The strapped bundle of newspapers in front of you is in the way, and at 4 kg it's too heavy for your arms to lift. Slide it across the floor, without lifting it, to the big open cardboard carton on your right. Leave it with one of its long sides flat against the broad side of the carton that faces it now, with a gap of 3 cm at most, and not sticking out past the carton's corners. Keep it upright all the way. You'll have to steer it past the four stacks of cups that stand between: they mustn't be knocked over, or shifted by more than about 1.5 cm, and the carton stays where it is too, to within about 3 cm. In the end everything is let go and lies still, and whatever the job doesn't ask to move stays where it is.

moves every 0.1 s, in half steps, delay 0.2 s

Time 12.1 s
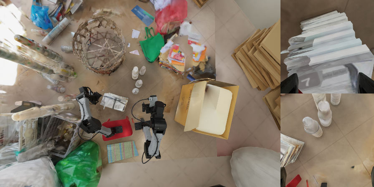C584 R536689237492589546599502513098 L417760243530595496551487585067

L491496491498480490500
L487496490498478490500
L485498489496478489500
L485498491496480489500
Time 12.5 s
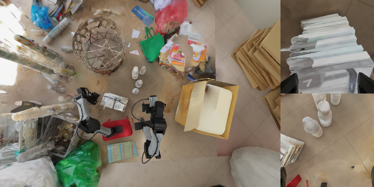C584 R536689237492589546599502513098 L415760243532595498543487589067

L486498491498480490500
L491496491500484491500
L497494492500488491500
L501494494499492493500
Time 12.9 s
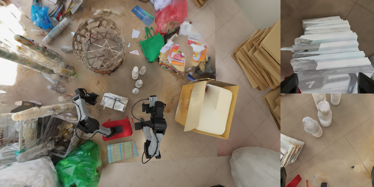C584 R536689237492589546599502513098 L412760242534594499535488593067

L503496495501494494500
L501496494501496494500
L503496495501496494500
L503496495501496494500
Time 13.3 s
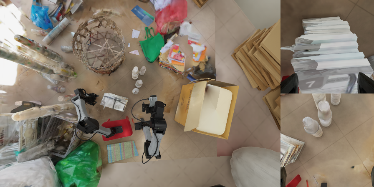C584 R536689237492589546599502513098 L412760242535594500533488593067

L502498496
L502498496
hold
hold
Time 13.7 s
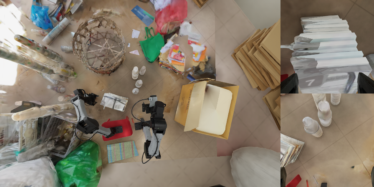C584 R536689237492589546599502513098 L412760242537593501531487594067

hold
R529510500498508499500 L511510510497504497500
R556520502498514499500 L520522523496508494500
R552518502498512499500 L519522526498508495500
R555520499499510497500 L514538522498508490500
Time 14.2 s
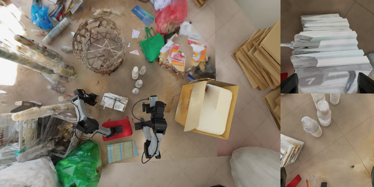C584 R540691237494589545600502508098 L412761242539592499531488594067

R563522498499512497500 L510548516496508485500
R550518497498510499500 L506542511497508488500
R552518493500510500500 L506550507499508484500
R561522491500512500500 L505550509499508482500
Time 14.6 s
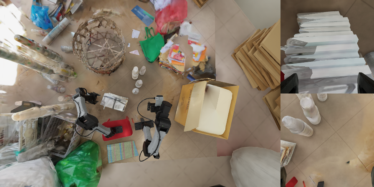C584 R550694236500590544600501499098 L414769243545589494532490594067

R551520490500508500500 L502542510502508486500
R551518486500508500500 L524526500502506490500
R559522483500510500500 L547504498503504493500
R547518484500508500500 L546498495504504495500
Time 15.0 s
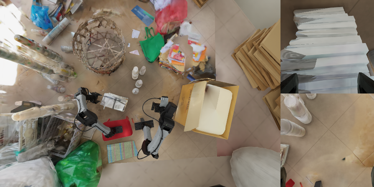C584 R561698234504591542599501489098 L416776243553584491532489594067

R549520481500508500500 L554486497502504490500
R555522477500510500500 L564474501501502483500
R545518479500508500500 L564476501498502481500
R544520476500508500500 L576474498498502477500
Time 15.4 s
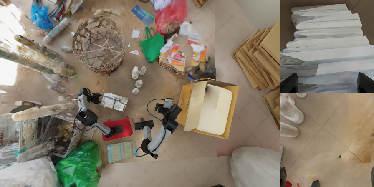C584 R569702230507591541598500481098 L418778241553584491533489594067

R553522472502510501500 L590474496496500471500
R543518474502508501500 L590474496496500471500
R542520471502508501500 L611472483494496471500
R547524465502510501500 L632470471495494469500
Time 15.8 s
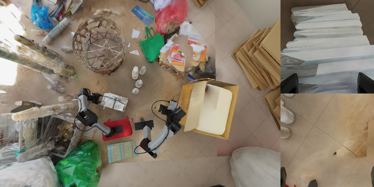C584 R578705225511592539596500472098 L418778241553584491533489594067

R538518469500508500500 L633470469491492467500
R538518467500508500500 L650470462487492461500
R524512480 L637472471489494462500
R533520467502508501500 L643470467493492464500
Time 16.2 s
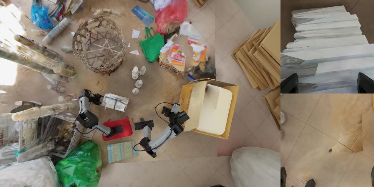C584 R585708220514592537594500465098 L423778238552585494531488594067

R525514479 L628472476494494464500
R533520462502510501500 L639470467493492464500
R538524456503512499500 L650470462492490461500
R528520464502508501500 L639470466492492461500
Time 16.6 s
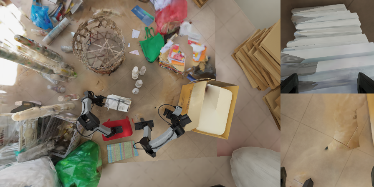C584 R590711214516592536591500459098 L429777235552585495529488595067

R513510482 L631470470490494460500
R519510473503504499500 L636470468491492458500
R529522452503512499500 L643468463494492462500
R526520457502510501500 L635468466494492462500
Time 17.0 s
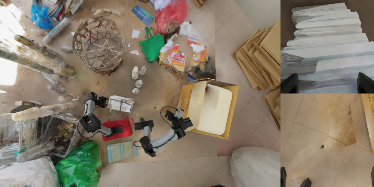C584 R595715207518592534588500452098 L437777232552585497526488596067

R522520453502510501500 L646466460492492456500
R524520447503510499500 L655466455492492455500
R519518460503508499500 L639466463493494457500
R509508480 L625466468492496456500
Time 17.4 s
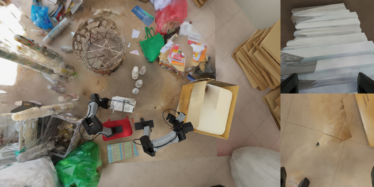C584 R599719197521593532583500444098 L445777229552585499522487597067

R512512470504504500500 L631464466492496455500
R518522447504512500500 L640464464495496458500
R515520454503510499500 L635462466495496458500
R505510480 L646462460493498453500
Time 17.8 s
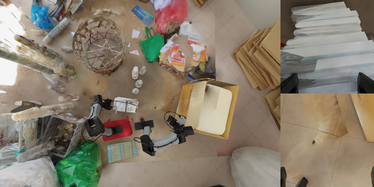C584 R602721191523592531579501439098 L450777227552585501520487597067

L650460457492498450500
L639460461493500453500
L636458459491500452500
L629458460491502452500
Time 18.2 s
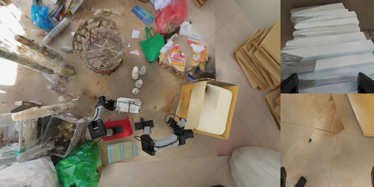C584 R602722189523593530578501438098 L460777224554584502518486597067

L621458463492502455500
L613458464492504455500
L608458466494504455500
L603458468494506455500
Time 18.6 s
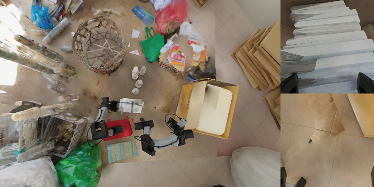C584 R602722189523592531579501439098 L466776222555584502516487598067

L603458468494506455500
L603458468494506455500
L603458468494508455500
L598458470494508455500
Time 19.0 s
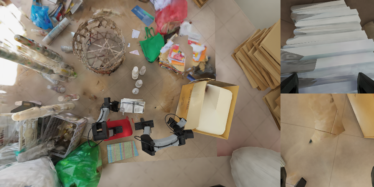C584 R602722189523592532579501439098 L469776222555584502515488598067

L590456471496508456500
L586458472496508456500
L583458473496508456500
L583458473496508456500
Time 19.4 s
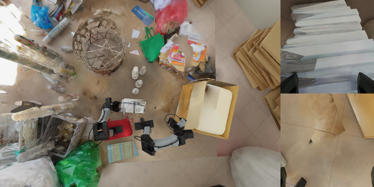C584 R602722189523592532579501439098 L470776221555583502515488598067

L583458473496508456500
L583458473496508456500
L583458473496510456500
L583458473496510456500
L613454471498516453500
L642452469499524449500
L639452467498522448500
L652450458492524446500
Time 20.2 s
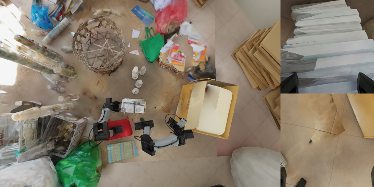C584 R602722189523592532579501439098 L473776222554584502516487598067

L654450453489524447500
L632452453488520450500
L639452448486522449500
L644454446487524452500
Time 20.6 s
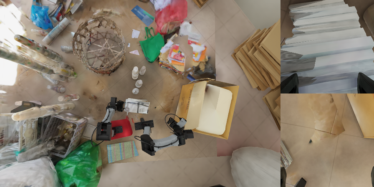C584 R602722189523592532579501439098 L484775222558581500520485597067

L654456444488526455500
L633456442485526456500
L629456436480526458500
L626460437482526463500
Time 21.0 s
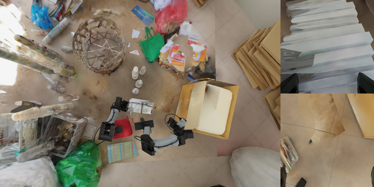C584 R602722189523592532579501439098 L496774222561579499523483596067

L636462440486528465500
L643462439486530465500
L640462435485532466500
L632462434485534466500
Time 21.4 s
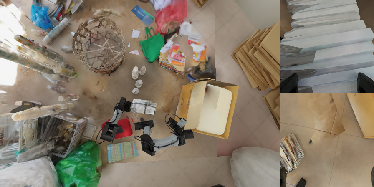C584 R602722189523592532579501439098 L507774220563578497525484596067

L626462433486534469500
L622464433486534469500
L620464432488534468500
L617464433488536468500
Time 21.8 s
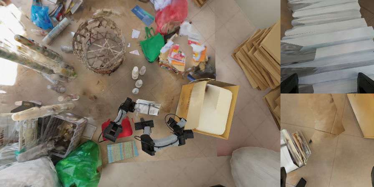C584 R602722189523592532579501439098 L515773219563578495527485595067

L613466433487538470500
L612466435487540470500
L611466432487540470500
L610466430487540470500
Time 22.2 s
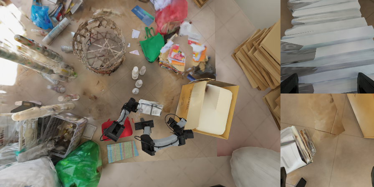C584 R602722189523592532579501439098 L523773219564577492530485594067

L609466427487540472500
L608466424486542469500
L609468423485542466500
L607468422484544464500
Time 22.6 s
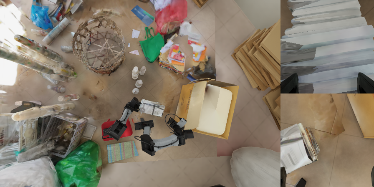C584 R602722189523592532579501439098 L529773219564576489534485593067

L607468417482544463500
L606468415482544463500
L605468412484544464500
L606468410484546464500
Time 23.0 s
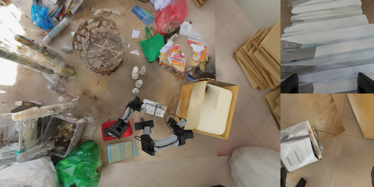C584 R602722189523592532579501439098 L534773220566573485537485592067

L604468409484546464500
L605468407482546463500
L602470404481546465500
L601470401483546466500
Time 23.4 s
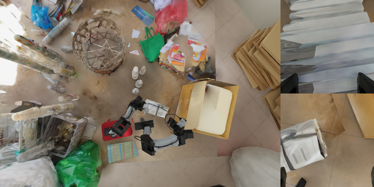C584 R602722189523592532579501439098 L541773220570569480541485590067

L599470400483546466500
L598470398482546467500
L599472396482546467500
L597472395482546467500
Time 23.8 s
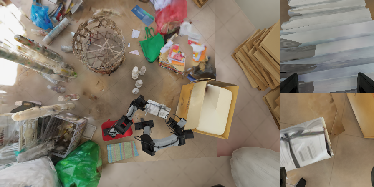C584 R602722189523592532579501439098 L546773219572565475544485589067

L594474392481546469500
L593474391483546470500
L591476390482546472500
L590476387482546472500
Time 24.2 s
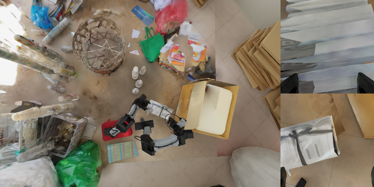C584 R602722189523592532579501439098 L553773219574559469548485586067

L588478386482546472500
L587478384482546472500
L584480380481544474500
L580480380483544475500
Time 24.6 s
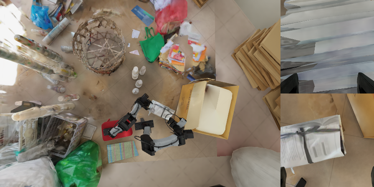C584 R602722189523592532579501439098 L559772218575554463552485584067

L576482379484542477500
L573482382483542479500
L569482380485540480500
L565482380485540480500
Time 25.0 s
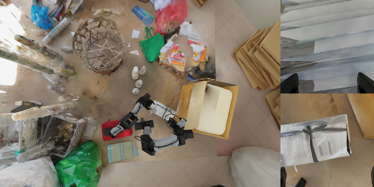C584 R602722189523592532579501439098 L563772217576550459555485582067

L562484381486540483500
L557484381486538483500
L554484384489536482500
L534496408492528488500
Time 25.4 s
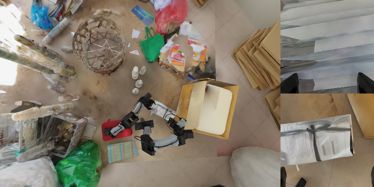C584 R602722189523592532579501439098 L566772217576548456557486581067

L517506431494520495500
L515508434494520495500
L498514457497514501500
L481518480498506508500
L483518485499504506500
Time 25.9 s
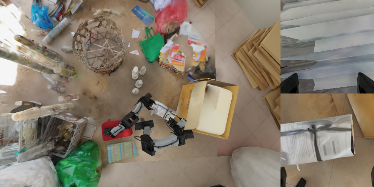C584 R602722189523592532579501439098 L565773216575549455557487581067

L481486498507500510500
L476458509511498514500
L477436516517498515500
R489522499497498503500 L475406530525496507500
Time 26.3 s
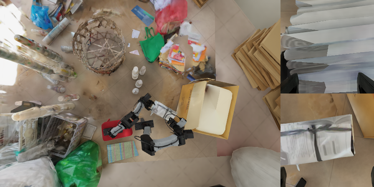C584 R602722189523592532579501439098 L561775213570553452559497581067

R477544498493496506500 L469396534527494504500
R465560499491494509500 L461398532524494505500
R474542499493496506500 L471432520519496502500
R473540501491494505500 L457452513515494505500
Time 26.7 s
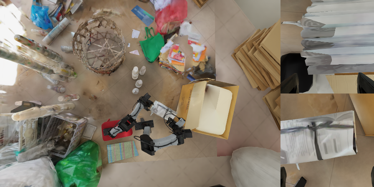C584 R599728188521593530579502439098 L556761217568561458556495583067

R469544501491492505500 L440462505509492509500
R461556499490492508500 L423452509508490510500
R471540500491494505500 L448454511514492504500
R470540497491492505500 L446456506514494504500
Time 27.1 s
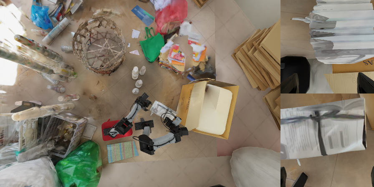C584 R594736187517595526580502440098 L547756218566565462552498586067

R466544497489492504500 L436460495510492507500
R458556496488490508500 L421458494508490510500
R470540497491492505500 L443464500510494507500
R469538495491492505500 L444466496511494505500
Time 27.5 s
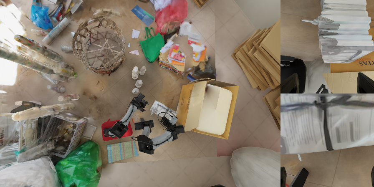C584 R588744187513597522582502442098 L535749218565569467546499589067

R466542493489492504500 L434472485507494508500
R458548491489490506500 L424468483507490510500
R468538494491492505500 L443470489510494507500
R472530494491492505500 L453478487510496507500
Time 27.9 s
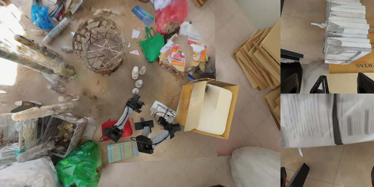C584 R583750185510598518583502444098 L526746217563571470541502591067

R476528495492492503500 L456486482507498508500
R476526495492492503500 L456488482506496507500
R480522495494492504500 L462486487506498505500
R484518497495494502500 L468488488506498505500
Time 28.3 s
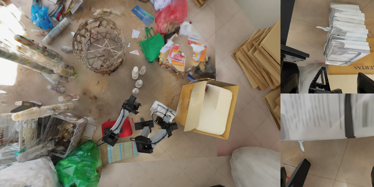C584 R579755184508599515584501445098 L519743215562574473537503593067

R486516498495494502500 L472492489507500503500
R486514498495494502500 L475492488507500503500
R488514497497494503500 L476492489507500503500
R487514499497494501500 L478492490507500503500
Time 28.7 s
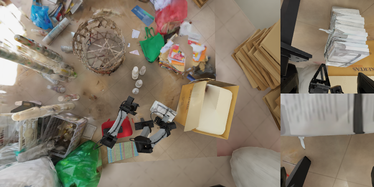C584 R577758183507599513584501446098 L515742214561575475535503594067

R487514499497494501500 L476492489507500503500
R491508500497494501500 L482494492505502503500
R496504500497494501500 L488496492505502503500
R497504501 L492496494506502501500
